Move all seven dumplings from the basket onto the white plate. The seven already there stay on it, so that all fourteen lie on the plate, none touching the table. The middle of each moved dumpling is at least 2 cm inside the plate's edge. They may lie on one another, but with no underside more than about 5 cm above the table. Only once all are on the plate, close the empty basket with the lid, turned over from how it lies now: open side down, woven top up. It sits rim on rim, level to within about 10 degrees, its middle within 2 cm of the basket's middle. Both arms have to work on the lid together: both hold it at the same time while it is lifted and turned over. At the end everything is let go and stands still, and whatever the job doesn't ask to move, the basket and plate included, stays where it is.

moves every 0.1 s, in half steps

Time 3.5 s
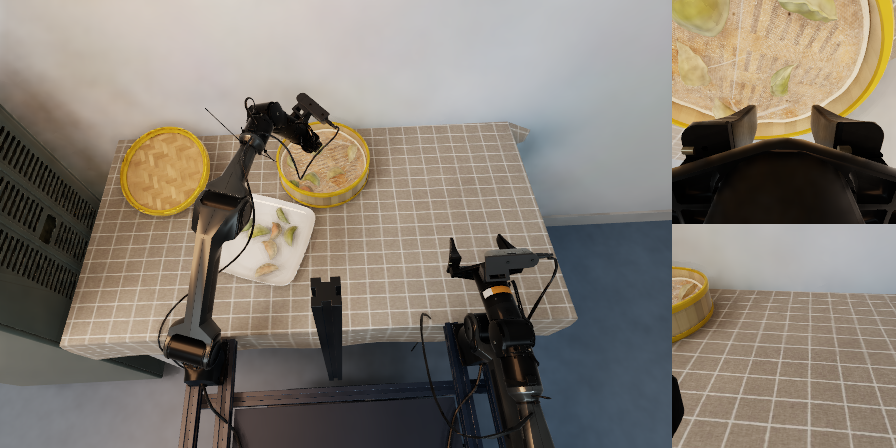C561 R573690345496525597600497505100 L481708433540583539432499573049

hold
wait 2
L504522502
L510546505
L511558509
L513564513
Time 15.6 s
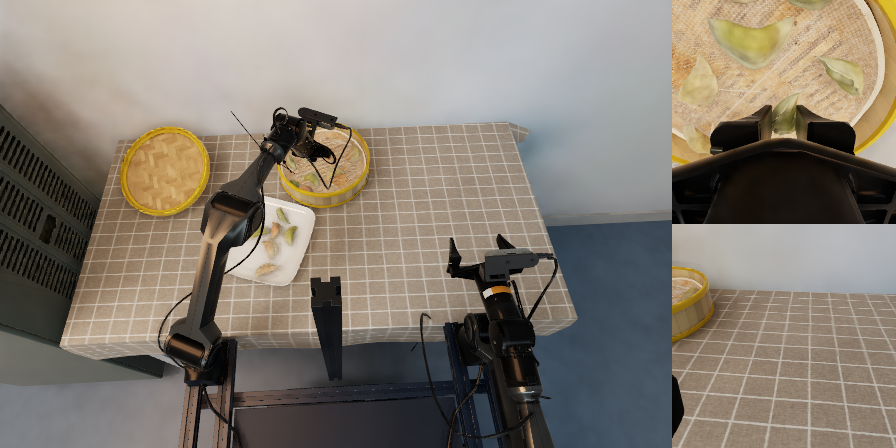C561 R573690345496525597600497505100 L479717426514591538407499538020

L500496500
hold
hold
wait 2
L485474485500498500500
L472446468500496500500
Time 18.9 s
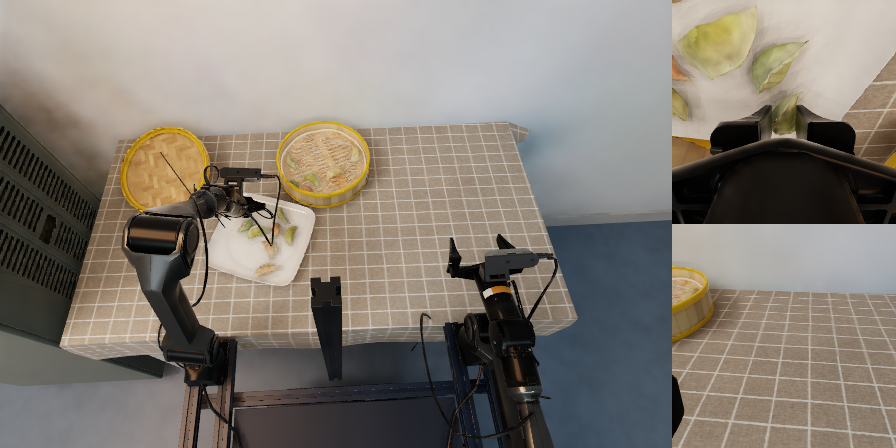C561 R573690345496525597600497505100 L433727387500591541400498504020

L500500500498500500516
L500500500498500500516
L500500500500500500509
hold
hold
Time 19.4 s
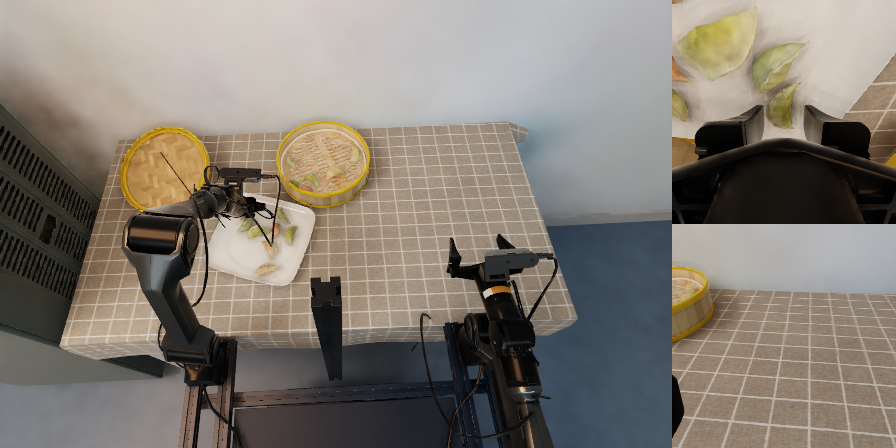C561 R573690345496525597600497505100 L433727387500591541400498504036

hold
L501462492
L501426484
L521402489500512500500
L542398503500522498500
L582428527502540498500
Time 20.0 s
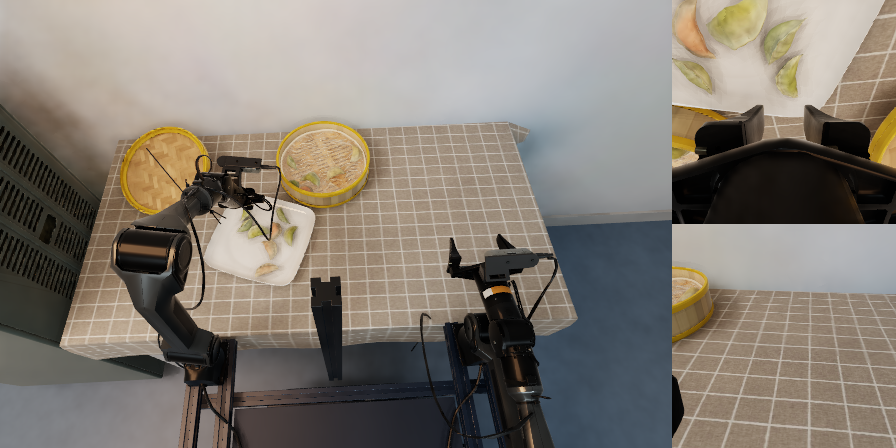C561 R573690345496525597600497505100 L437713387503591541401498512036

L611456543500552498500
L629478554500562498500
L633490557500566498500
L633494557500566498505
L633492557500566498505
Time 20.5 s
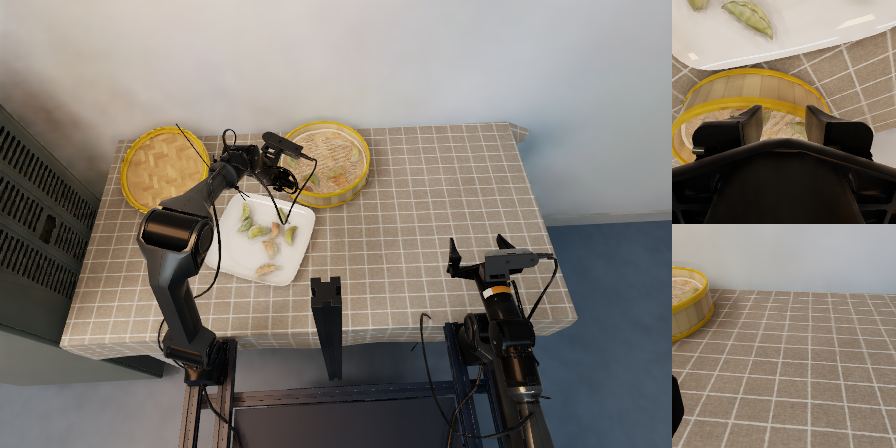C561 R573690345496525597600497505100 L462709400521591537415498553039

L633490557500566498506
L633490555500566498500
L633490553500566498511
L633490551500566500510
L588492528498544500505
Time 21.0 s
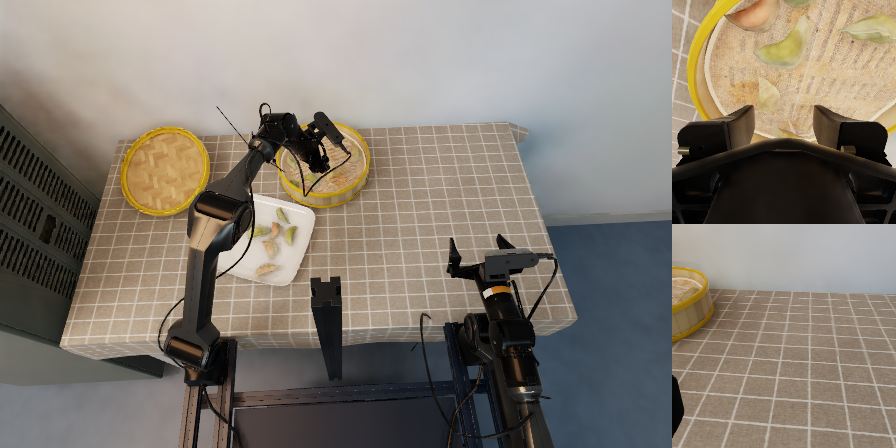C561 R573690345496525597600497505100 L489709415535590525448497585053

L544496503496522500500
L513496491496508498500
L504494494
L504492496
L504492496
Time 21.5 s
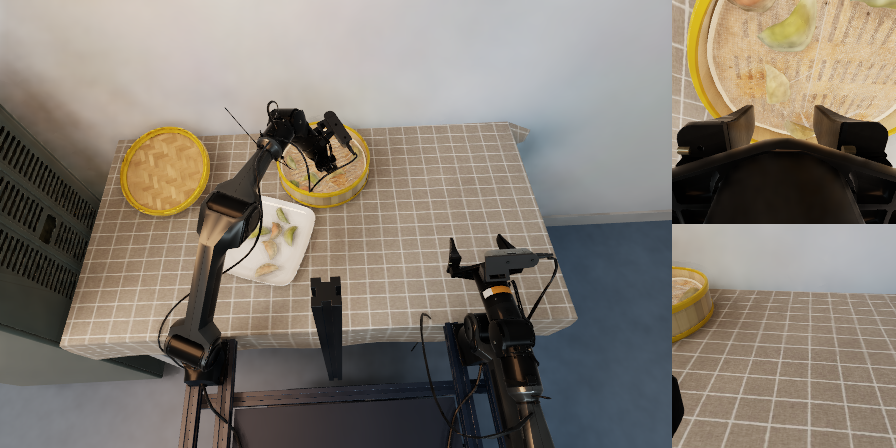C561 R573690345496525597600497505100 L492709415537590522453498588053

L502494496
L502494498
L500496500
L500496500
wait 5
L504518504
L510540507
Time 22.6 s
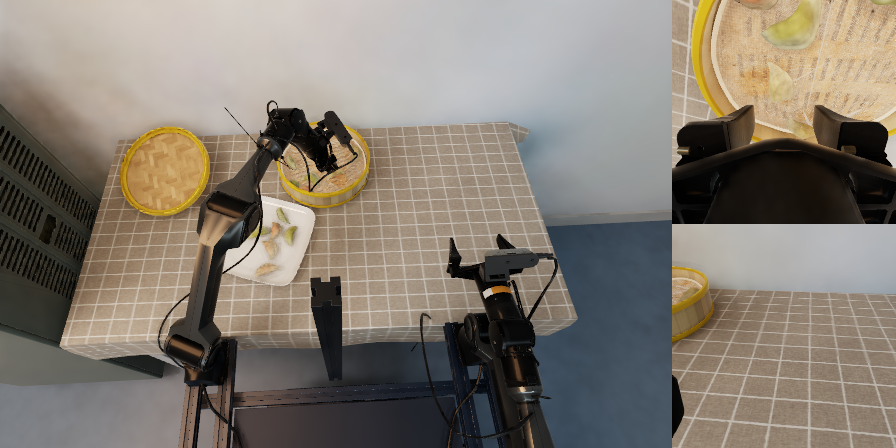C561 R573690345496525597600497505100 L493709414538590521454499589053

L511554511
L511568511
L513572509
L516570507
L512550503
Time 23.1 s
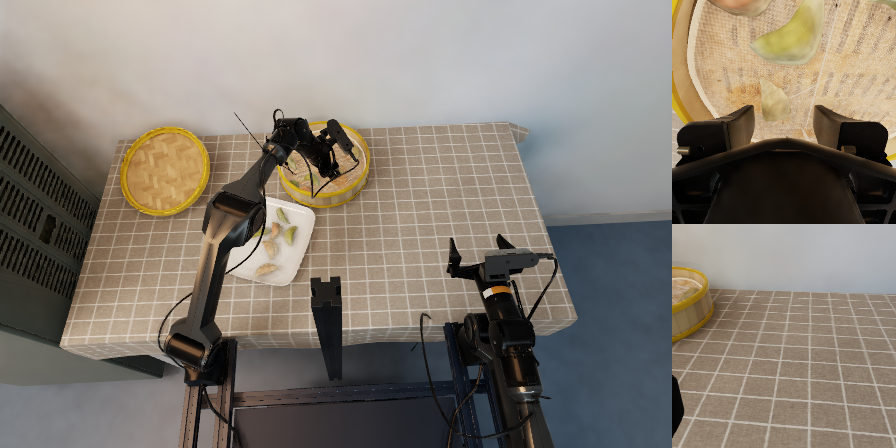C561 R573690345496525597600497505100 L494719416538590521453499588053

L508532501
L506520500
L506516500
L506516498
L506516498
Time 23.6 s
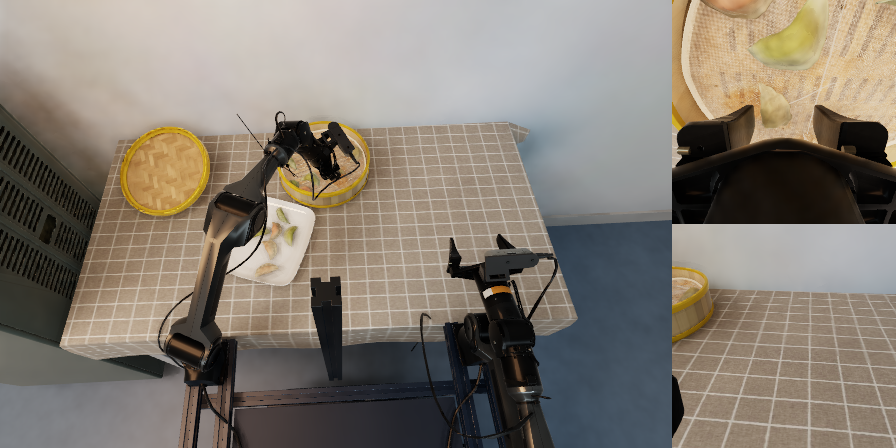C561 R573690345496525597600497505100 L495720417538590522453499588053

L504514498
L502510498
L500506500
hold
hold
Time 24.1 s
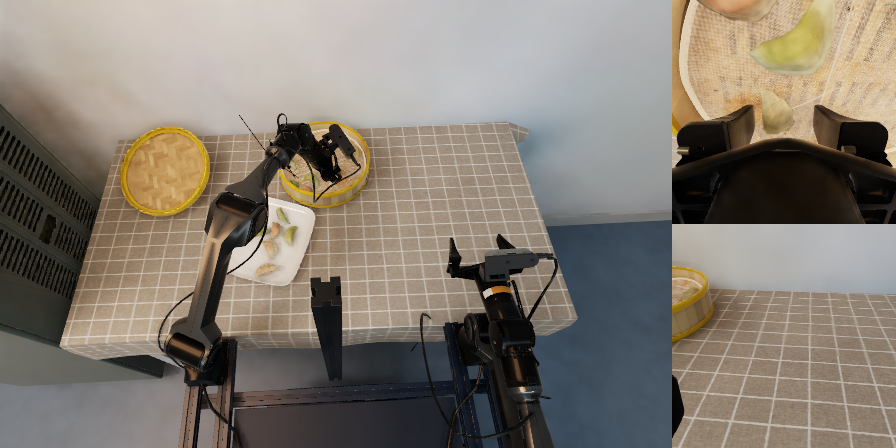C561 R573690345496525597600497505100 L495722416538590521453499588053

hold
L500498500500498500495
L500498500500498500495
L500498500500498500492
L500498500500500500492
L500498500500500500492
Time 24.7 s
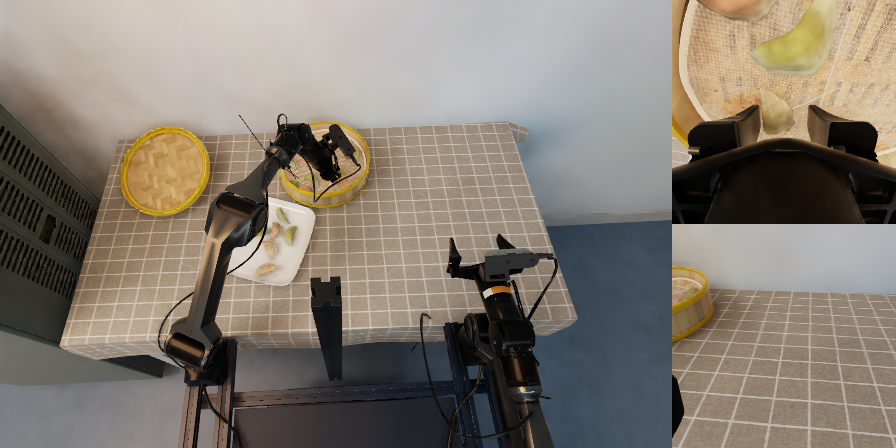C561 R573690345496525597600497505100 L495722416538590521453499588041

L500498500500500500492
L500498500500500500492
L498498500500500500492
L498498500500500500492
L498498500500500500492
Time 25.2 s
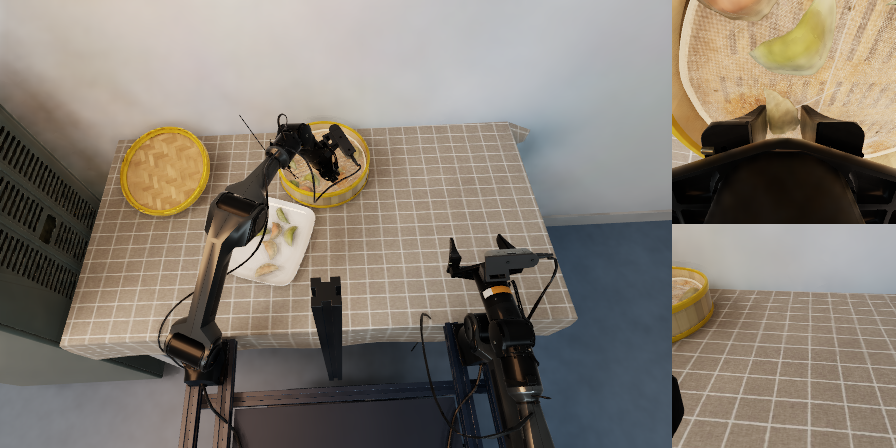C561 R573690345496525597600497505100 L495722416538590521453499588029

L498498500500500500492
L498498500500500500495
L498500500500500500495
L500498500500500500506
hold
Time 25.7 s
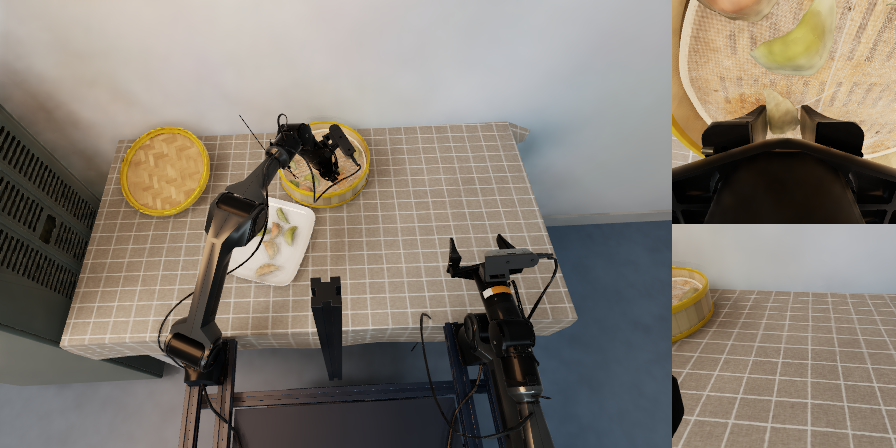C561 R573690345496525597600497505100 L495722416538590521453499588029

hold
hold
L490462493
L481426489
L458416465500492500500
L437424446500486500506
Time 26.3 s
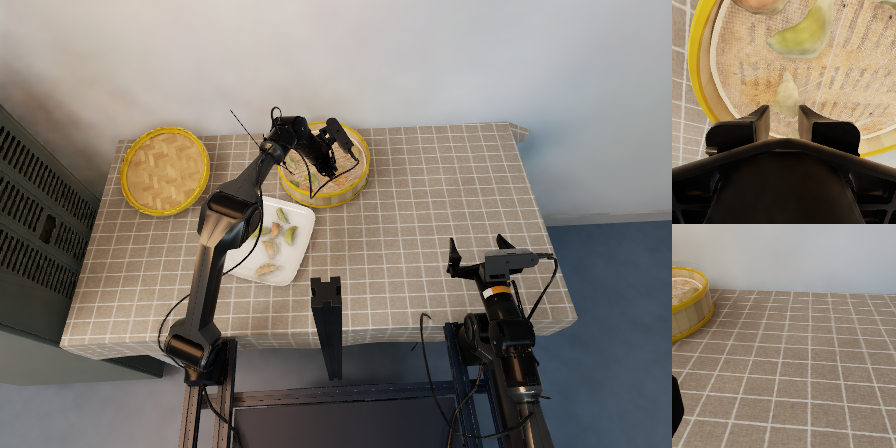C561 R573690345496525597600497505100 L492712412538590521452499588024

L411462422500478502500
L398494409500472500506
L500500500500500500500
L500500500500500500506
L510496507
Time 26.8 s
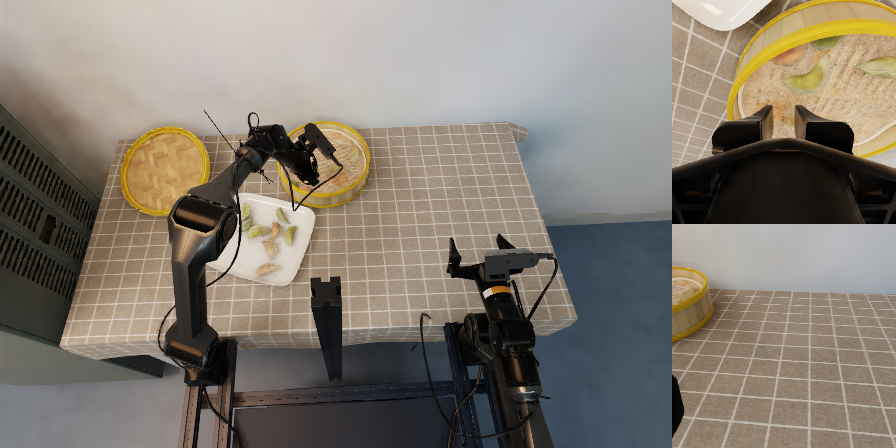C561 R573690345496525597600497505100 L482708403535590524444499583018

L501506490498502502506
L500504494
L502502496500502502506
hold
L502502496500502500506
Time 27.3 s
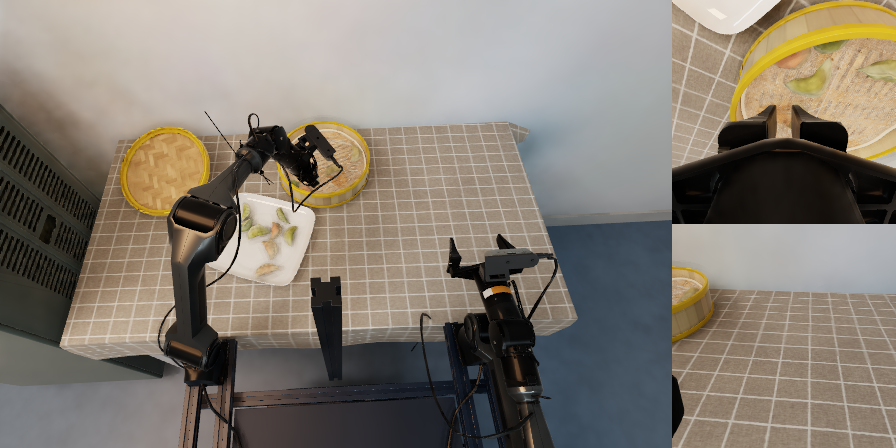C561 R573690345496525597600497505100 L482708402535591524444500583012

hold
L500500498500500502506
L500500500
L500500502500500500506
hold
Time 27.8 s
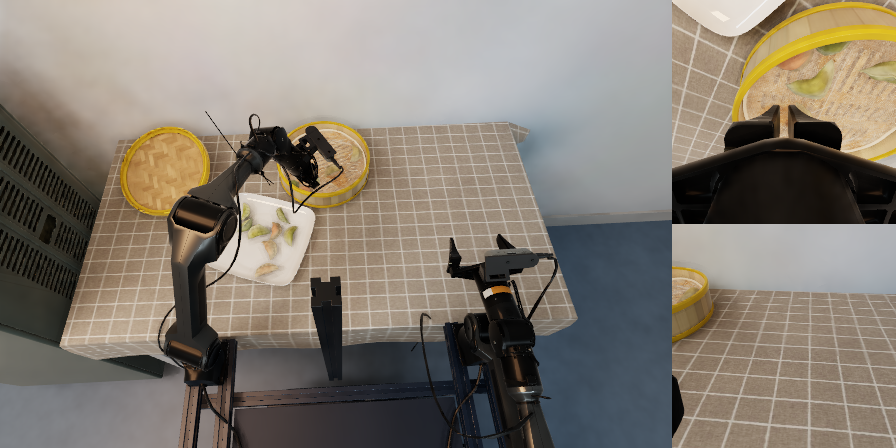C561 R573690345496525597600497505100 L482708402535591523445500583006

L498498502500500500506
hold
L500498502500500500506
hold
L498500502500500500506
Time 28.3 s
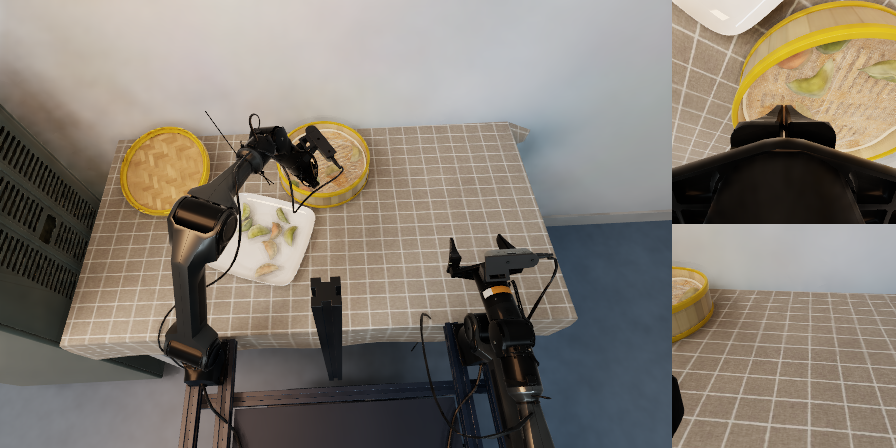C561 R573690345496525597600497505100 L482708402535591523445500583000

L498500500
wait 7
L520498529502506498525
L538494559504510496525
L551496577504514494539
L555500580504516494527
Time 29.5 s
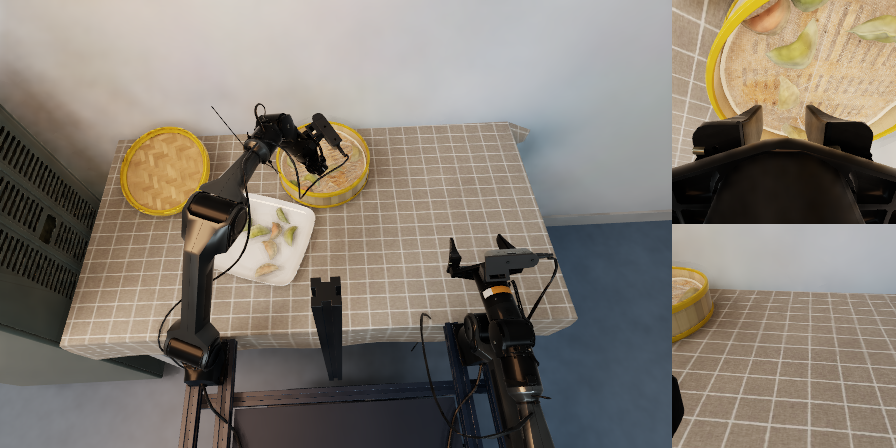C561 R573690345496525597600497505100 L488706413538589525449498586044

L539506549500512496512
L521508515498506498500
L510508497
L508506495
L508506497
L508506497
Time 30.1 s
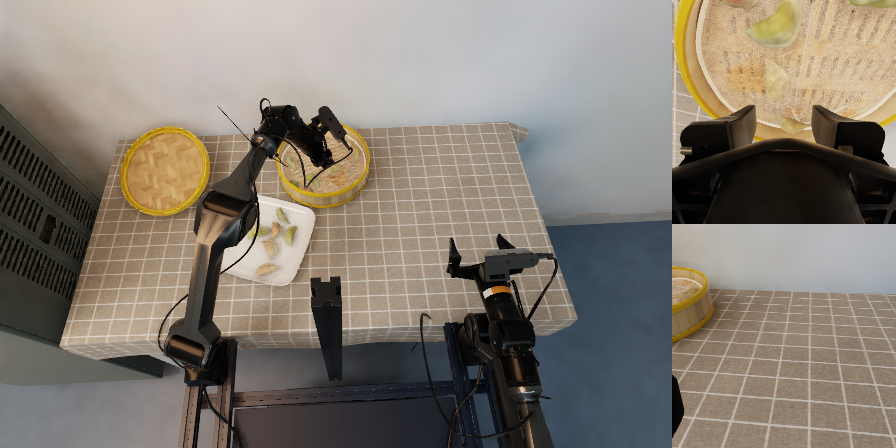C561 R573690345496525597600497505100 L490707417540589524452498588050

L508504497
L506504496
L504502498
hold
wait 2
L510526505496500506500
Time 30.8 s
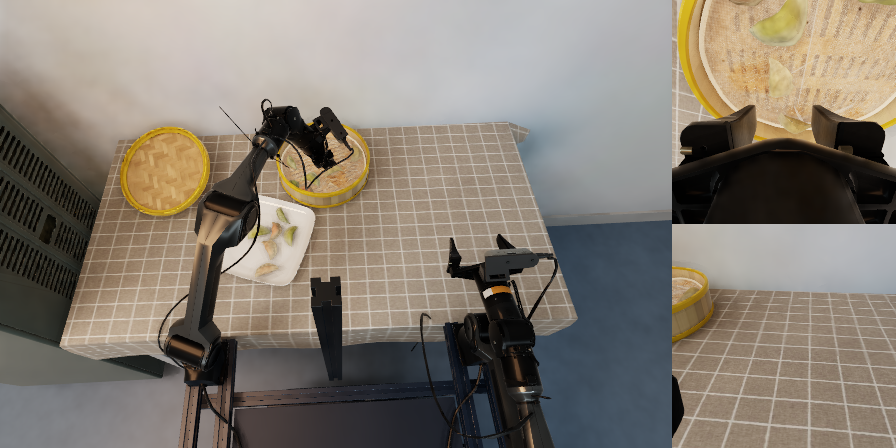C561 R573690345496525597600497505100 L491708417540589523452499588050

L520552507491500513500
L520564507493500514500
L512564505495500510500
L505556508
L505548516
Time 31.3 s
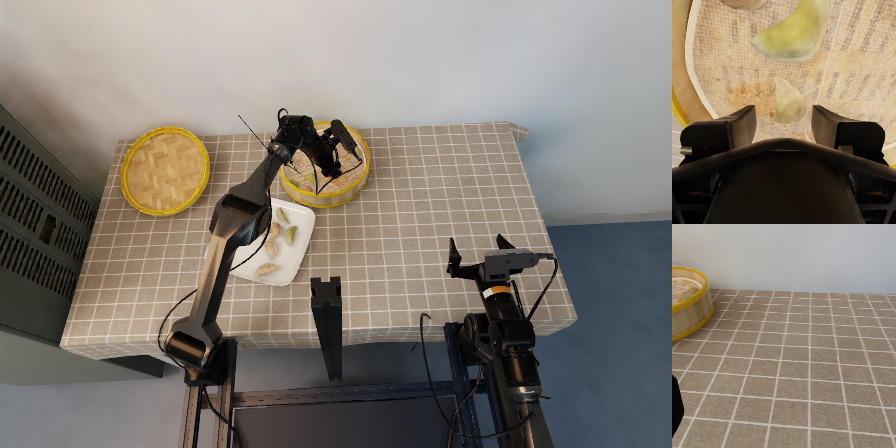C561 R573690345496525597600497505100 L495720417536592517454501589050

L503530516
L499516510
L497502508
L497500508
L498500506
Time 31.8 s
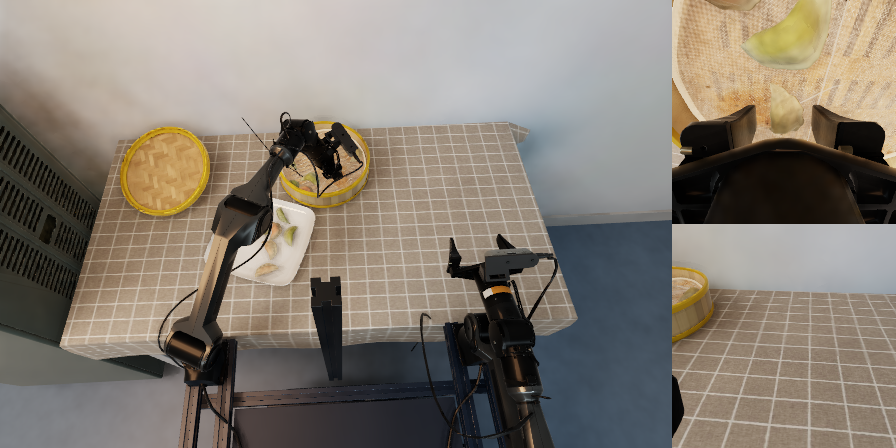C561 R573690345496525597600497505100 L496723418536592518453501588050

L498500506
L498500506
L498500504
hold
hold
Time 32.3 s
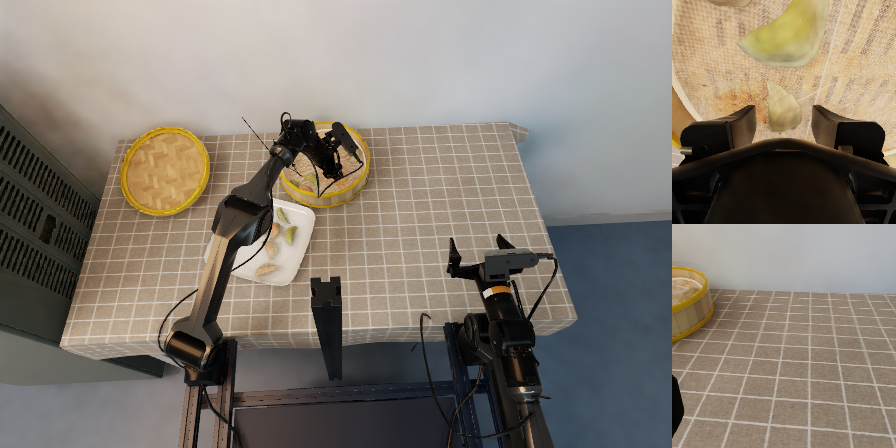C561 R573690345496525597600497505100 L496723419536591520453500588050

hold
L498500500500500502495
L498500500500500500495
L498500500500500500492
L496500502500500500492
L496502502500498500492
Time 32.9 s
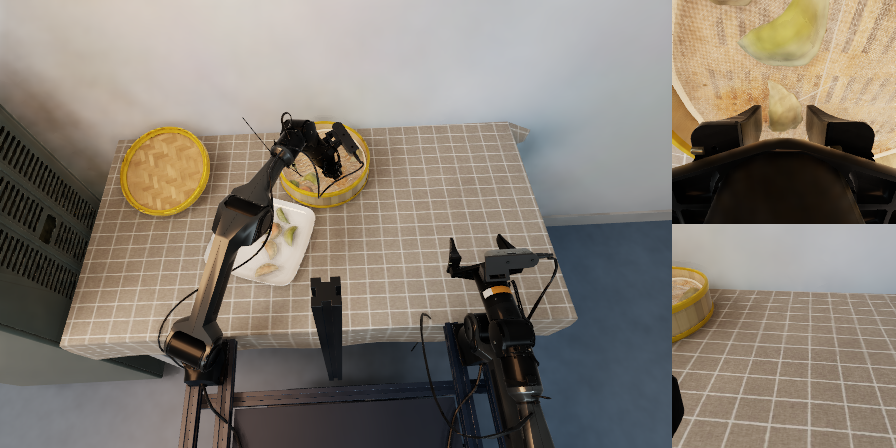C561 R573690345496525597600497505100 L496723418536591520453499588038

L496502500500500500492
L498500500500500500492
L500500500500500500492
L500502500498500500492
L500500500498500500495
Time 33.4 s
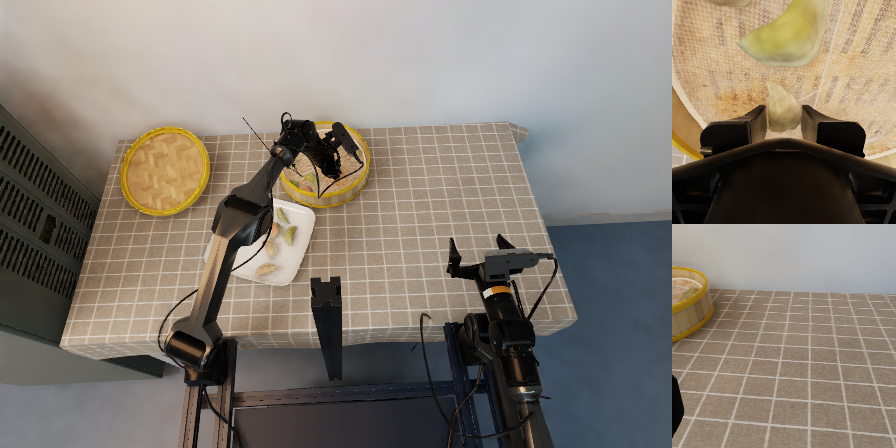C561 R573690345496525597600497505100 L496723419536591520453499588031

L500500500500500500495
L500502498498500500506
hold
hold
hold
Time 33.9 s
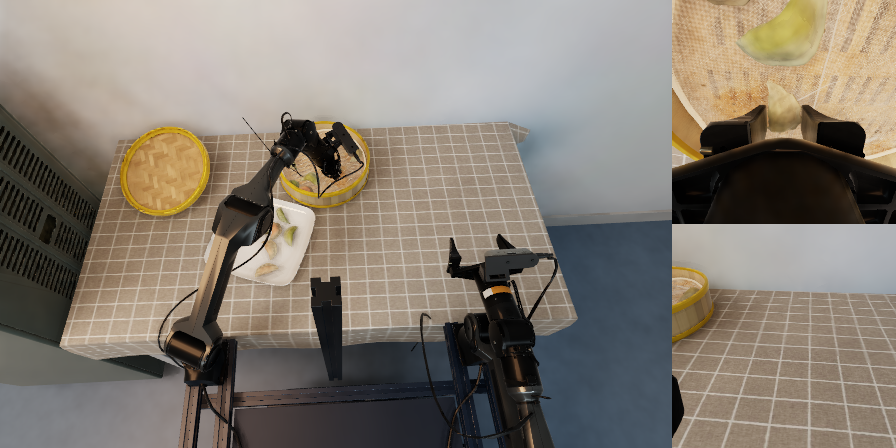C561 R573690345496525597600497505100 L496723419536591520453499589031

L498490496
L496478496
L494470496
L494460498
L494464502
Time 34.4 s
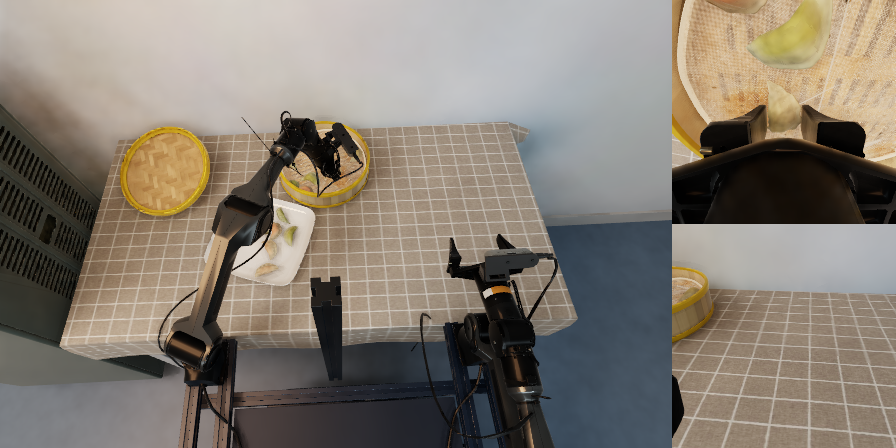C561 R573690345496525597600497505100 L496722417535592517454501589031

L496466506506498498500
L498472506506498498500
L498480506
L500484506
L500486506
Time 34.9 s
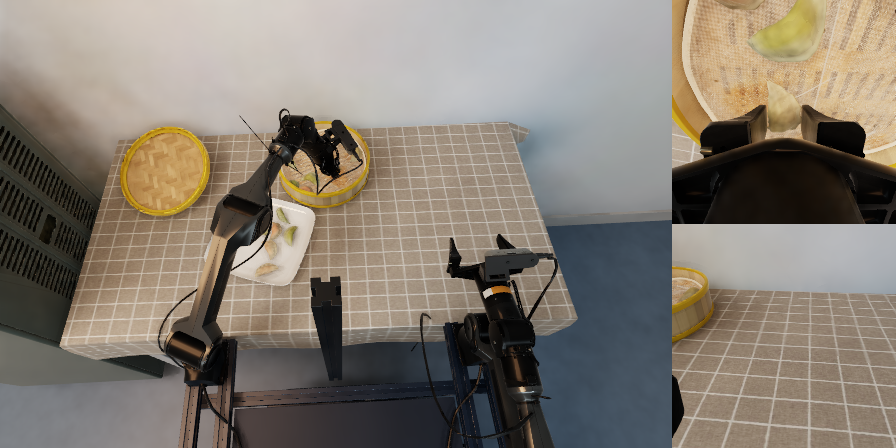C561 R573690345496525597600497505100 L495720417535592518454500589031

L500488504
L500490504
L500494504
hold
hold
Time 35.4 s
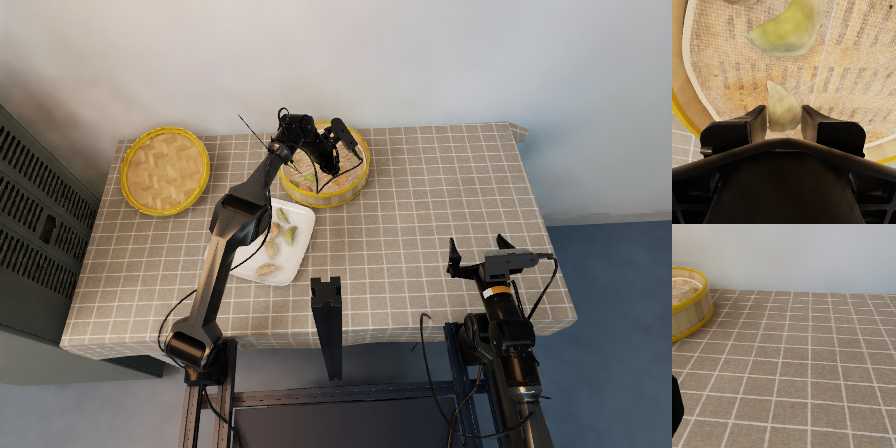C561 R573690345496525597600497505100 L495718418535592519454499589031

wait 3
L487470491498498500500
L471438482
L435442458496494506500
L406460438493492510500
L385490424491490511500
